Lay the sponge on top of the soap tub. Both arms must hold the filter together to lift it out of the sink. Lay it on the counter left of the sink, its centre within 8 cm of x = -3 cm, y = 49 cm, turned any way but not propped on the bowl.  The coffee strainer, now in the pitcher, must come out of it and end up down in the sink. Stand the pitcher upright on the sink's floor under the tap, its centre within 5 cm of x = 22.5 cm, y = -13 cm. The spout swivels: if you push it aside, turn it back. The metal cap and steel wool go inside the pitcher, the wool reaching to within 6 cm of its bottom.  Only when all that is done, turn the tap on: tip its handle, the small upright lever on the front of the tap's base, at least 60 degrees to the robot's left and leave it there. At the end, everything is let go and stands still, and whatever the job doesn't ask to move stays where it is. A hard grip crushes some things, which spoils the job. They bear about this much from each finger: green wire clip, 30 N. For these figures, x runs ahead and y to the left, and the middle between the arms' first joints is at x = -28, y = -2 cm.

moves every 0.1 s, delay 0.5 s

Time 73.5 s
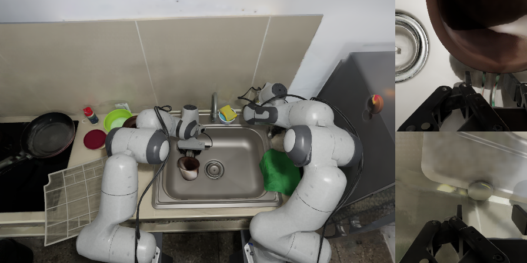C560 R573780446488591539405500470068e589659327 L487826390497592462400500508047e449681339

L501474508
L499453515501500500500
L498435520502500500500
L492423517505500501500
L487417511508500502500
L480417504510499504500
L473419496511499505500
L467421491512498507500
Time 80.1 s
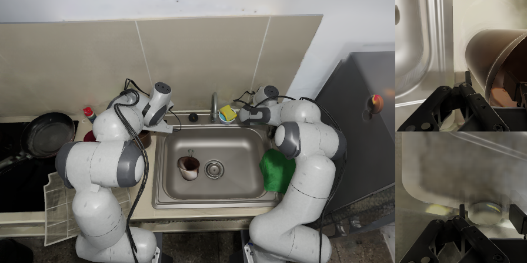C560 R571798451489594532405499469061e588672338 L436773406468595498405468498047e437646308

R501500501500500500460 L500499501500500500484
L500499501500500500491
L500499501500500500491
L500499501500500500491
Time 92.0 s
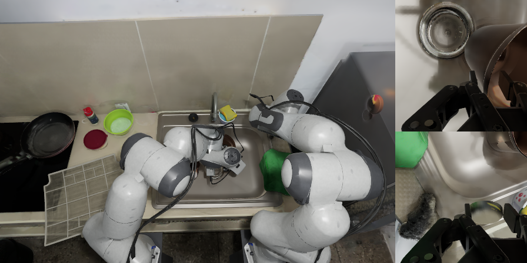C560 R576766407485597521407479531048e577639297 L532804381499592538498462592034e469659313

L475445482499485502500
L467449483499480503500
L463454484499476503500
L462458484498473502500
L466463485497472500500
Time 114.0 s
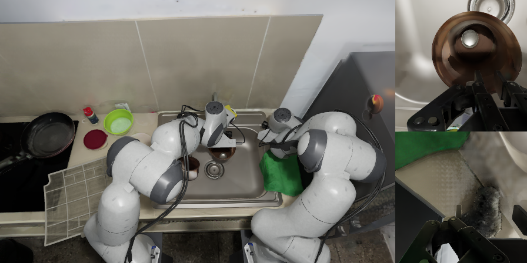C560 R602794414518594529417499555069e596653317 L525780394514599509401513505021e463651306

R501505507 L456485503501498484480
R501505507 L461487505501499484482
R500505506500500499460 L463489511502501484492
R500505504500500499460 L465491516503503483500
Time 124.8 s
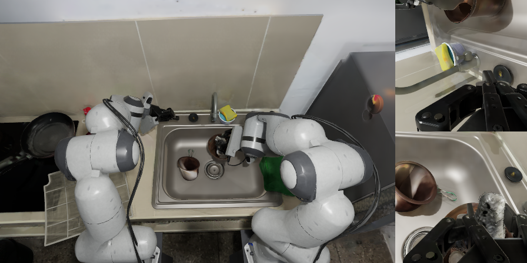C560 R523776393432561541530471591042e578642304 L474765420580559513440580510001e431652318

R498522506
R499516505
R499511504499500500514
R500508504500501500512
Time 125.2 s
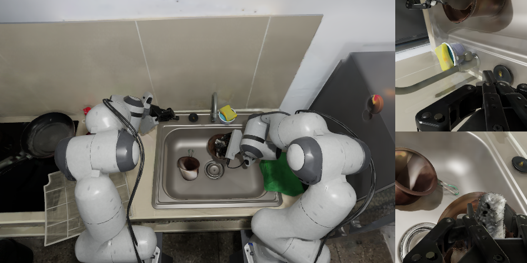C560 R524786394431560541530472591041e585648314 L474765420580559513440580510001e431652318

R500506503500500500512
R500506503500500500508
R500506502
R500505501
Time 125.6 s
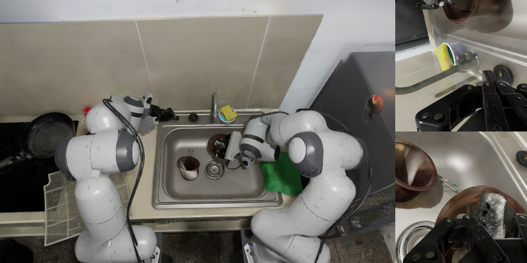C560 R523791395431560541530472591041e588652319 L474765420580559513440580510001e431652318

R500503501
hold
hold
hold
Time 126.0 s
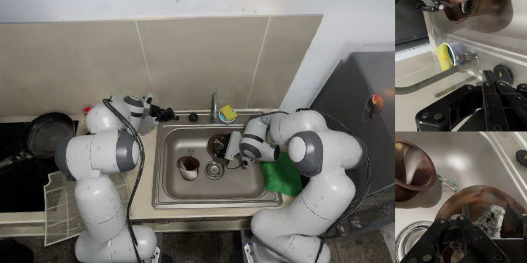C560 R523791396431560541530472591053e589653320 L474765420580559513440580510001e431652318

hold
hold
hold
R504488496
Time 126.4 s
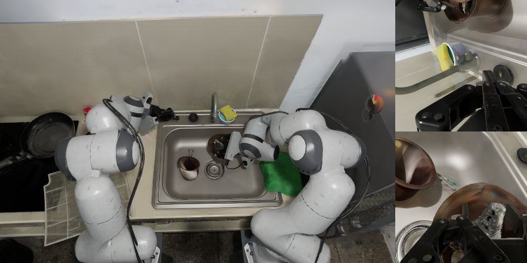C560 R523793396431560541530472591054e589654321 L474765420580559513440580510001e431652318

R507477493
R517458488500500500534
R527441481499500500534
R542435477499501500531
R554436472499501500522
R562443468498501499512
R564448465497500500500
R564452466496501500500
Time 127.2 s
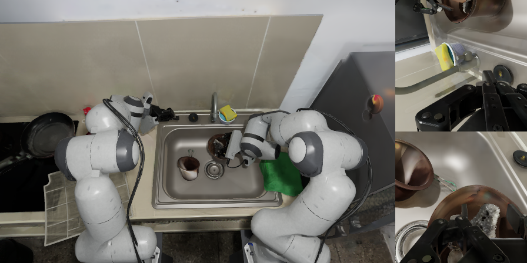C560 R525788397431559541530471591061e587651317 L474765420580559513440580510001e431652318

R563454467496501500500
R552462470496501500500
R541469473496501500500
R523482478496500501500
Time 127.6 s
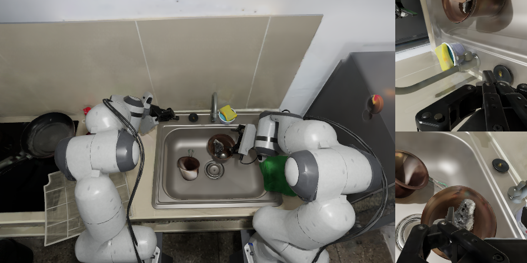C560 R539771395431558543530469590087e579640298 L474765420580559513440580510001e431652318

R510491481496500501500
R503498484496500502500
R500501486496500502500
R500501487496500502500
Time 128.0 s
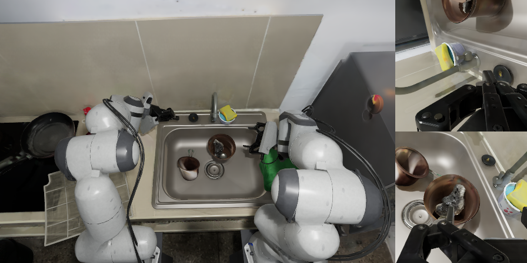C560 R557758389432559543530469590087e569636284 L474765420580559513440580510001e431652318

R500501488496500502500
R501500490497500502500
R501500493
R501500497
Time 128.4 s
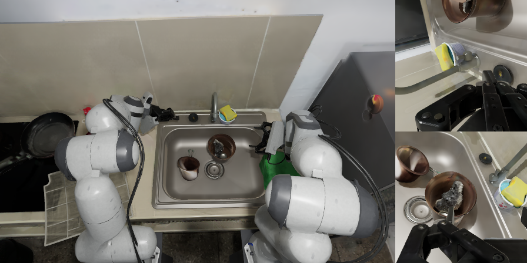C560 R561754387433560543530468590087e565636280 L474765420580559513440580510001e431652318

hold
hold
hold
hold
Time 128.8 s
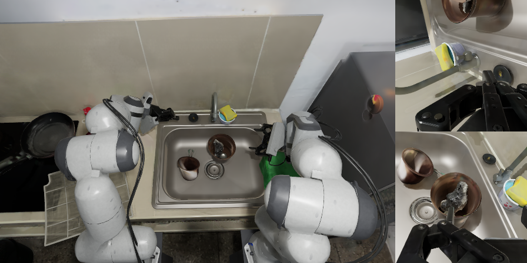C560 R561754385431559542530472591087e564636279 L474765420580559513440580510001e431652318

hold
hold
hold
L512503504
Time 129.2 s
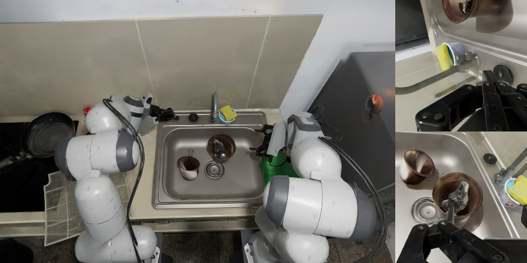C560 R561754384431560541531472591087e563636279 L474765420580559513440580510001e431652318

L524505509
L536509513
L545512518
L549514522
L538512521
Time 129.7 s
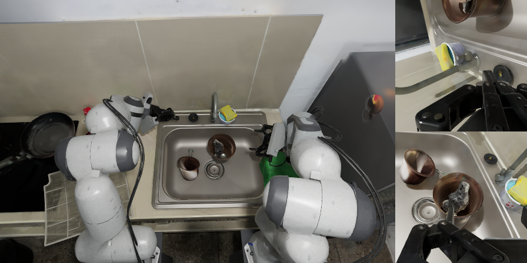C560 R561754384431560541530472591087e563636279 L474765420580559513440580510001e431653318

L537513523
L537513525498498499500
L542514527498498499500
L536512524498498499500
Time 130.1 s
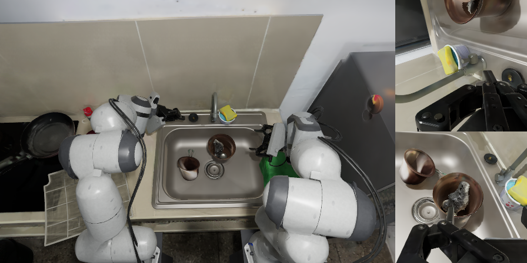C560 R561754384431560541530472591087e563636279 L484766421580559513440579511001e434653319

L539513524498498498500
L540514524499498498500
L543514525499498498500
L548517523
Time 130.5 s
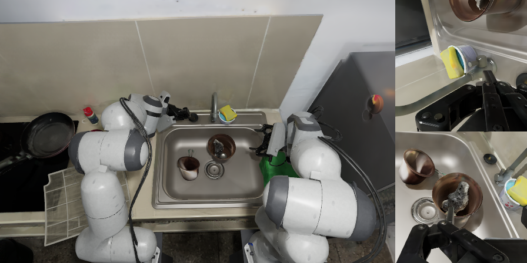C560 R561754384431560541530472591087e563636279 L495769424580559512439579512001e437656322

L550518521498498499500
L538516518498498499500
L535515516498497499500
L533515515499497499500
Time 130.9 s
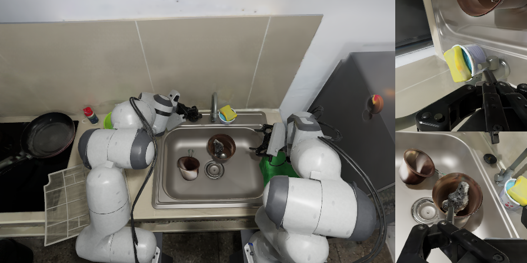C560 R561754384431560541530472591087e563636279 L506772427580559512440579512001e441661326

L530517514499497499500
L529520512
L519522511
L510523511
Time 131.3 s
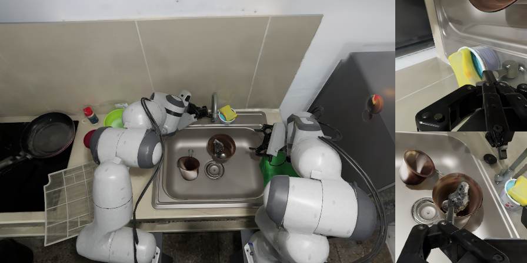C560 R561754384431559541531472591087e564636279 L518775430580559512440579512001e446665330

L496518510
L487513510
L480508509
L478506508
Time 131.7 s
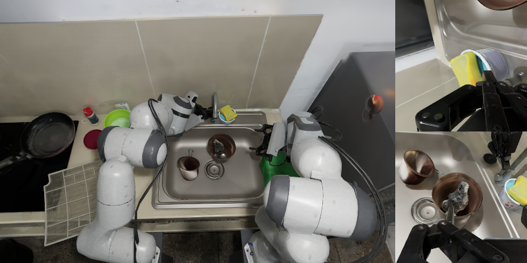C560 R561754384431560541531472591087e564636279 L526779431579560513439579511001e449669332

L479506508
L478509508
L479511508
L480511508
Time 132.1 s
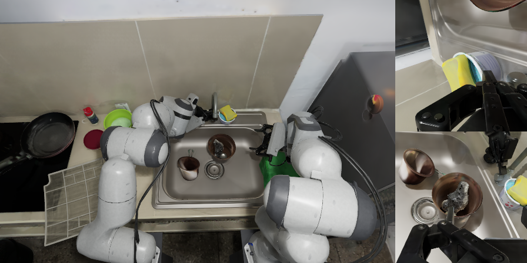C560 R561754384431560541531472591087e564636279 L526783431579560512439579509001e449672334

L483510508
L486510508
L488510508
L488511508
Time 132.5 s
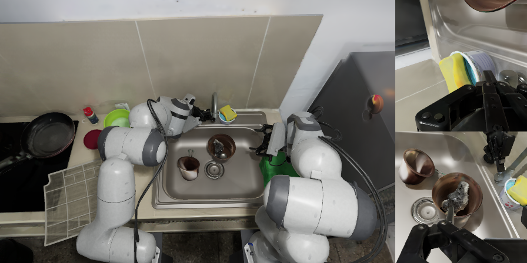C560 R561754384431560541531472591087e564636279 L522784431580559512440580509001e447672334

L489510508
L490508508
L492506508
L493505508
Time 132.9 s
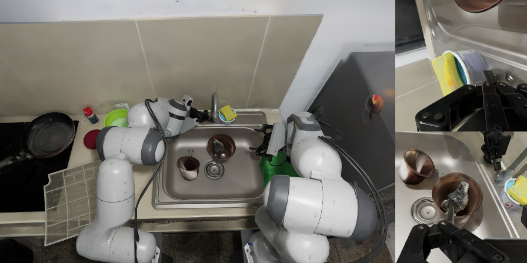C560 R561754384431560541531472591087e564636279 L519786431580559512440579509001e446672335

L494504508
L495503508
L498503506
L503503503
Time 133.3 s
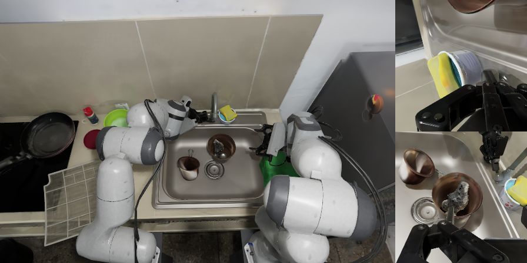C560 R561754384431560541531472591087e564636279 L517788431579559512439579509001e445673335

L506502499
L506501498
L505500497
L504500497
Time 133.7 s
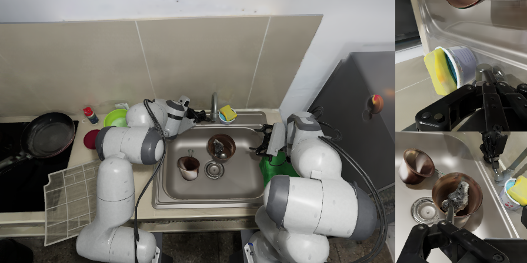C560 R561754384431560541530472591087e564636279 L515788433579559514439579509001e445673335

L502499498
hold
hold
L499498500
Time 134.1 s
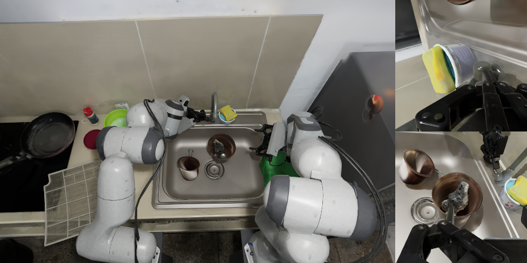C560 R561754384431560541530472591087e564636279 L515789433580559514440579509001e445674336

L499498500
L499498500
hold
hold
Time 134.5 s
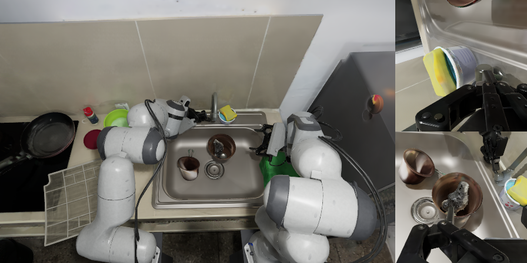C560 R561754384431560541530472591087e564636279 L516789433580559513440579510001e445674336

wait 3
L494488498
L489478497
L477462491499500500540
L466450482499501500540
L453448469498501500540
L444451459498502501540
L441457451497502502540
L441462447497502502532
L451469451497502502524
L461475456498502502515
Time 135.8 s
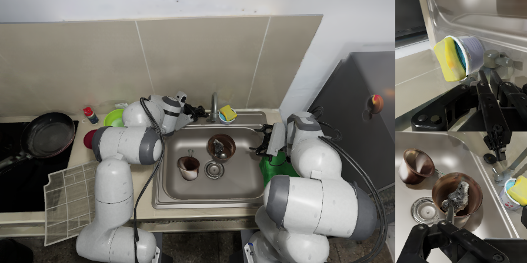C560 R561754384431560541530472591087e564636279 L511779435581557515441580510016e443669333

L477486467498502503507
L490495475498502503500
L498501481499503502500
L500504485498503502500
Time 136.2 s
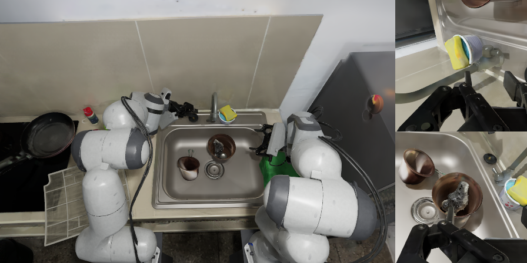C560 R561754384431560541530472591087e564636279 L494766428581556516442581510051e437657323

L500505488499503502500
L500504489499503502500
L500502491
L500500494
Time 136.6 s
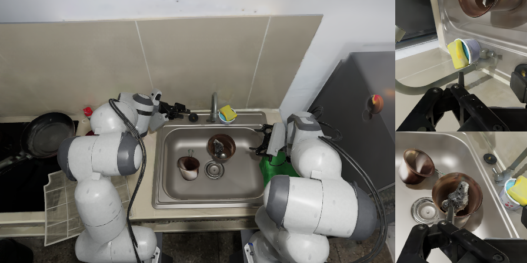C560 R561754384431560541530472591087e564636279 L486760422581557516442581509062e434651316

L501499496
L501499498
L501499500
hold
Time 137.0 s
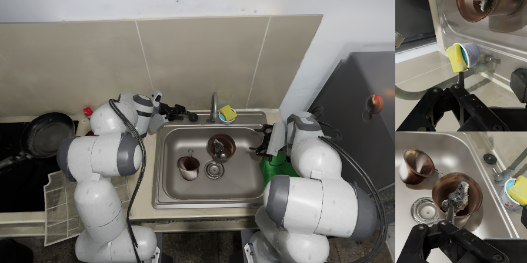C560 R561754384431560541530472591087e564636279 L486761420580558514441580509062e434651316

hold
hold
hold
hold
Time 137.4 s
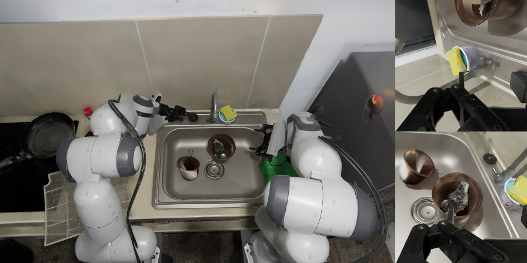C560 R561754384431560541530472591087e564636279 L486761418580558513440580510062e434650315

hold
hold
hold
hold
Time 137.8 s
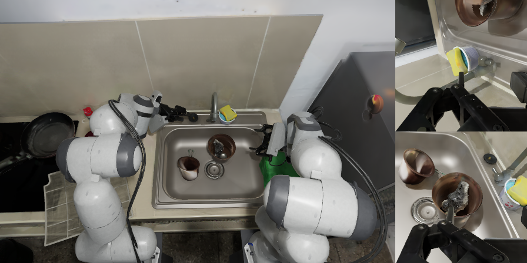C560 R561754384431560541530472591087e564636279 L486761418580558513440580510062e434650315

hold
hold
hold
hold
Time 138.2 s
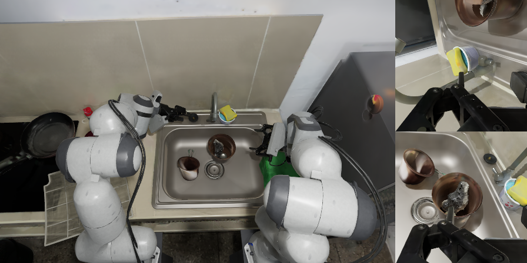C560 R561754384431560541530472591087e564636279 L486761418580558513440580510062e434650315

hold
hold
hold
hold
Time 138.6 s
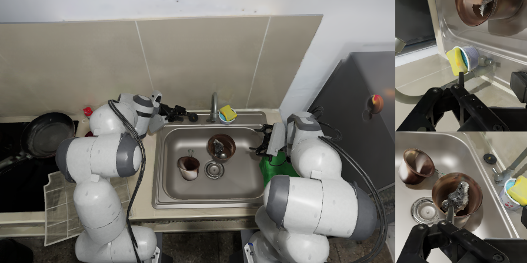C560 R561754384431560541531472591087e564636279 L486761418580558513440580510062e434650315

done
